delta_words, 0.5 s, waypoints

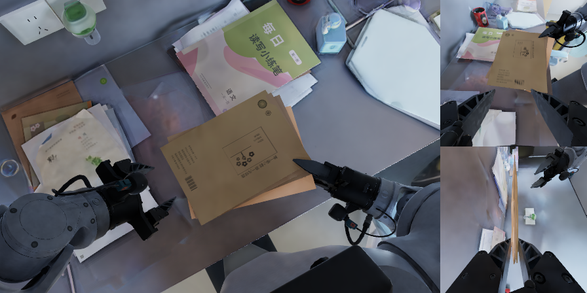R 157 710 130, -90 5 44, -5 -100 3, 8. L -110 645 74, 49 79 37, 61 0 -79, 66. Camera 837, 0 97 22, 100 0 0

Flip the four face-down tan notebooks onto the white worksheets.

R down 1 ccw 1 close 8 L left 5 up 7 tipaway 1 ccw 1 open 1
